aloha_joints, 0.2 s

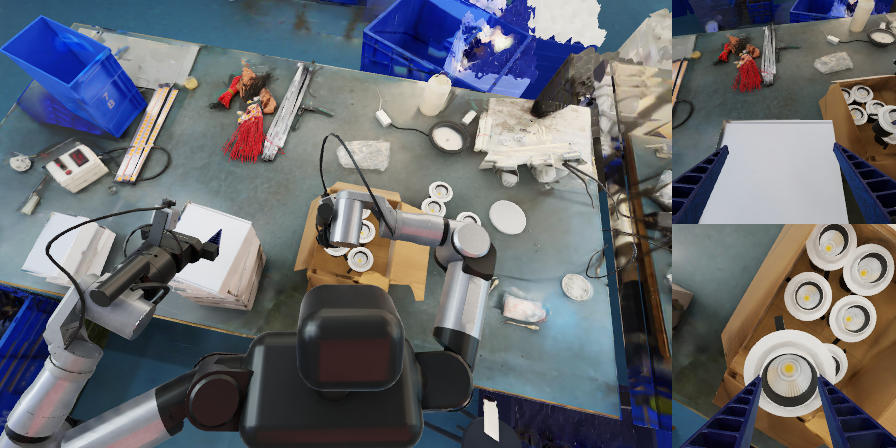R joints -93 -42 64 -103 -81 89 -29, 385 -21 237, 24 10 -97, 37 -93 0, 52. L joints 66 78 102 -141 107 51 74, 342 313 454, 79 -22 -57, -30 -95 -5, 103. Camera 24 6 1213, 39 -2 -92, -1 -100 2
[1.153, 1.368, 1.777, -2.455, 1.865, 0.890, 1.295, 1.00, -1.626, -0.726, 1.113, -1.793, -1.411, 1.555, -0.511, 0.50]

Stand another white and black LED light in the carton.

[1.153, 1.368, 1.777, -2.455, 1.865, 0.890, 1.295, 1.00, -1.594, -0.671, 1.159, -1.759, -1.353, 1.510, -0.516, 0.11]
